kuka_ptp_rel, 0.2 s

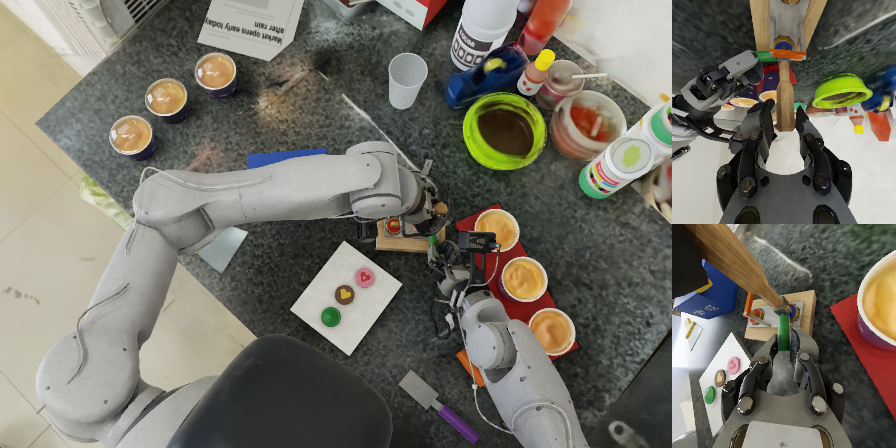R joints -11 -44 -11 -92 13 0 8, 503 -39 54, 48 73 -49, 57 -68 -46, 16. L joints 14 -69 -26 -82 -156 -2 70, 535 1 153, 33 -41 -85, 77 64 -1, 26. Camera 182 -13 1174, 22 15 -97, 56 -83 0

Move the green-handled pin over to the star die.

R: PTP_REL {A1 -0.02, A2 -0.02, A3 -0.01, A4 0.04, A5 -0.01, A6 -0.05, A7 -0.03}
R: GRIP(33.9)
L: GRIP(0.0)
